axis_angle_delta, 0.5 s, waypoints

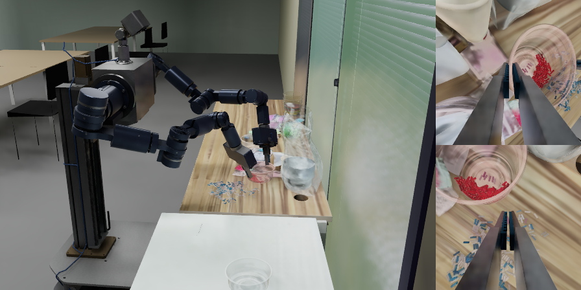R 520 18 63, 35 26 -90, 61 -79 1, 3. L 600 164 65, 13 -43 -89, -50 -81 32, 5. Camera 573 -1774 854, -10 93 -34, 99 11 0

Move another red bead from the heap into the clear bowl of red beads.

right position: 0.8 1.6 2.0; rotation: 0.52 -0.74 -0.43 5.9; gripper: 0.1
left position: 0.0 0.0 0.0; rotation: 0.92 0.33 -0.19 0.5; gripper: 0.1
